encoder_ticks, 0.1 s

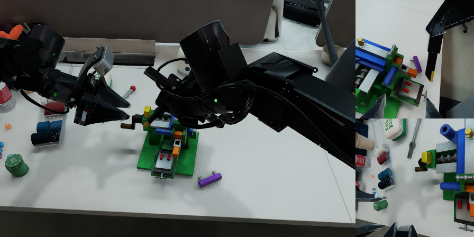R joints 43 91 86 -36 -2 58, 338 13 251, 51 54 -67, -5 -76 -65, 14. L joints -9 96 83 -52 57 50, 349 102 222, 8 -87 -49, -96 -20 19, 39. Camera -32 -36 616, 68 5 -73, 7 -100 0
2543,3084,3031,1639,2024,2704,14,1942,3135,2996,1458,2696,2617,39

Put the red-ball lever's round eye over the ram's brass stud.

2587,3171,3151,1490,2189,2647,0,1977,3148,2946,1576,2563,2502,39
